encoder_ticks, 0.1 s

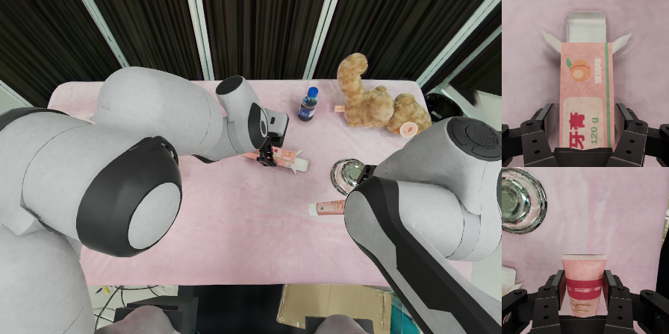R joints 1 -35 -4 -166 0 131 41, 319 -255 216, 0 4 -100, -100 -2 0, 35. L joints -12 37 -15 -114 -33 151 63, 525 -77 24, -10 -41 -91, -97 22 1, 56. Camera 154 -4 825, 37 1 -93, 4 -100 1
2063,1654,2004,163,2054,3538,2520,35,1907,2472,1875,753,1669,3762,2763,56

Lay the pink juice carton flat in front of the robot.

2063,1654,2004,163,2054,3538,2520,0,1909,2462,1873,742,1667,3765,2765,56
